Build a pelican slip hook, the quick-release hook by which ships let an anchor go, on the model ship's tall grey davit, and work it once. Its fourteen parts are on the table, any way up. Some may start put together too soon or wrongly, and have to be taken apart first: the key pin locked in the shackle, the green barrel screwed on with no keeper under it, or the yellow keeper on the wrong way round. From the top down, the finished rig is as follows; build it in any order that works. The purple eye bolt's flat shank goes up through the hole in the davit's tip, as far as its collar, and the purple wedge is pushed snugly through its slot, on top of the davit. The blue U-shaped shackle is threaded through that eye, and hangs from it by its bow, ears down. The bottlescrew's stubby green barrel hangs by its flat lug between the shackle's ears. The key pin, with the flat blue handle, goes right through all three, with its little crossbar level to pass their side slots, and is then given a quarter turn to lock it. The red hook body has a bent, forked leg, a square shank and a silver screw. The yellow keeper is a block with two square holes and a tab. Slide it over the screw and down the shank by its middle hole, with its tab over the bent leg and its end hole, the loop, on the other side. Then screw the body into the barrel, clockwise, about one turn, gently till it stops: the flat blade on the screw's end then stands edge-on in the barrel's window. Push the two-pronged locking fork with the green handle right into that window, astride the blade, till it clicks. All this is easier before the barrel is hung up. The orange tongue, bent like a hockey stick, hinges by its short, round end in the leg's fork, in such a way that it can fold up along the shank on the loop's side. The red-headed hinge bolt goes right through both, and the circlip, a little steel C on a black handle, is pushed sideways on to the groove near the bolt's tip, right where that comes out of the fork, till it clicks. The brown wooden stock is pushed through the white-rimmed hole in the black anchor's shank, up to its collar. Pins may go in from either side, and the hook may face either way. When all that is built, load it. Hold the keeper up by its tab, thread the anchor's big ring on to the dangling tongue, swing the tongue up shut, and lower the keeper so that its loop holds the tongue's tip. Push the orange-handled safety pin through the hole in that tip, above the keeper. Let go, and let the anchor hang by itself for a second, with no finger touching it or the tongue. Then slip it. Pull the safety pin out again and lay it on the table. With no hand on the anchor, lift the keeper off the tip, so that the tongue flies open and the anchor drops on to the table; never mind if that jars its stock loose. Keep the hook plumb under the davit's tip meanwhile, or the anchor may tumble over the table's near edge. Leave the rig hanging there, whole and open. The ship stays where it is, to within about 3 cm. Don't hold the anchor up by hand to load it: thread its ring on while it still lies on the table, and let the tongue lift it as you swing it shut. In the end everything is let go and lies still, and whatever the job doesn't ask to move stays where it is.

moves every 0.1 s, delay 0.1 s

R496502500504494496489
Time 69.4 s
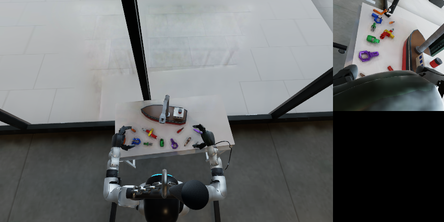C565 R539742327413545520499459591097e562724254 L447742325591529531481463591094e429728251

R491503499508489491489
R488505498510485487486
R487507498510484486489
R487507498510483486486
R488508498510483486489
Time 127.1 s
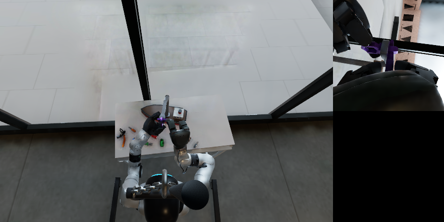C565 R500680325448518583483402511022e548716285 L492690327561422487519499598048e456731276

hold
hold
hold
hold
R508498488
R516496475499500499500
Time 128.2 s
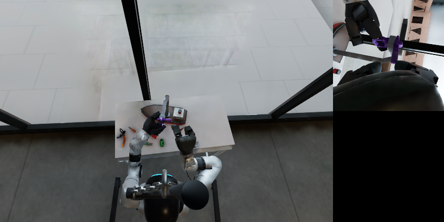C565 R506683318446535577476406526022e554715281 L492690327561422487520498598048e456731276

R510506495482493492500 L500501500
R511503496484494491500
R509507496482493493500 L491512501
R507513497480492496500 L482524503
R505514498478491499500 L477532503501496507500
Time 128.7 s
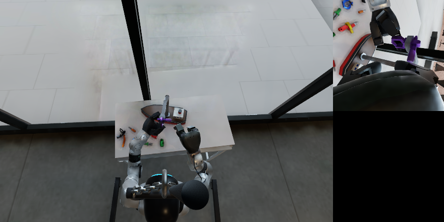C565 R511686316443559558465419547022e549725277 L489694327561422486520498598048e454731274

R504514499477491501500 L477532502504492513500
R504515500476492503500 L481526498506491518500
R505516500476492504500 L486523497507491519500
R505515500477493505500e496500503 L488519496508492520500
R505514501477494506500e495500504 L488517495509492520500
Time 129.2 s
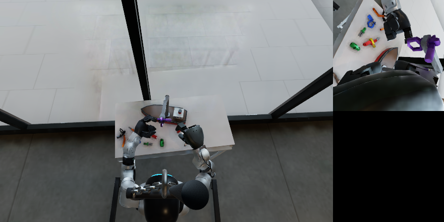C565 R513692316435571529461437567022e551722278 L481706328579440490509494599048e446732269

R504513501477494507500 L488516495510493520496
R504514500477494508500 L489516496510493520500
R503514500477495509500 L489516496510494520500
R503513500478495510500 L489515496510494520500
R503513500478496511500 L489515496510494520500
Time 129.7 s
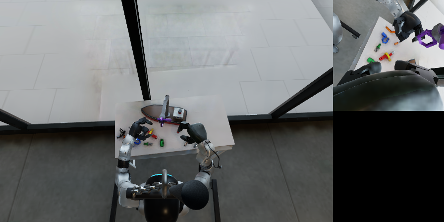C565 R516697316426567503463456582022e550722278 L476713326594468491503482598048e439731265

R503513500478496511500 L489515496511494521500
R503513500478496511500 L489515496511495521500
R502514500478496512500 L489514496511496521500
R502513500478497513500 L489514496511496521495
R502513500478497513500 L488514497511496521495
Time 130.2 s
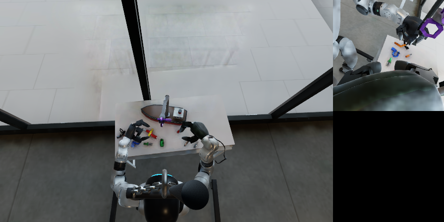C565 R518701316417553484466474590022e550723278 L472718325600496494505469595048e435730262

R502512500479497513500 L488514497511496521495
R501512499479497513500e505501495 L488513497511496521500
R501512499480497513500e506500494 L488514497511496521500
R501511499480497514500 L488513497511496521500
R500511499480497515500 L488512498511497521500
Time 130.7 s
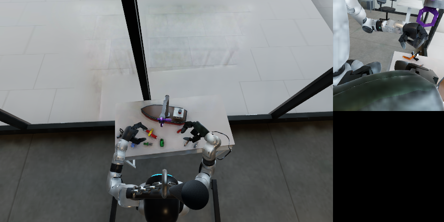C565 R520707317409526469467497595022e550724276 L467725323595530500514456589044e430728259

R501510499480498515500 L488512498512498521500
R501510499481497515500 L488512498512498521494
R501510499482497515500 L487513497512498521494
R501510499482497516500e503502495 L486514498511498521494
R501509499482497516500e504501495 L488513497512499521500
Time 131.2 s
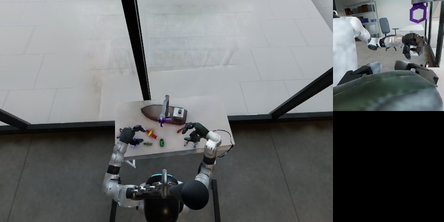C565 R521711317406500466466514593022e550725275 L464730322583555507527449581040e428726256

R501508499483497517500 L488512498512500521500
R499508499483496518500 L487512498512500521500
R501508500484497518500 L488511498513501521500
R501508499484497518500 L487512497513501521500
R501508499485497519500 L487512497513502521500
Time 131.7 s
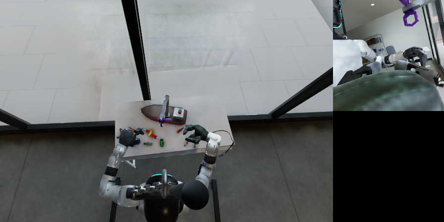C565 R523715317411465469459528587022e549727273 L460736321561577518547446570038e425723254

R500507499485497520500 L487512497512503520500
R500507499486497520500e500503495 L488512498512504520500
R501507499487497520500e501503495 L487513498512504520500
R500506499488497521500 L486513498512505520500
R499506499489497521500 L486513497511506520500
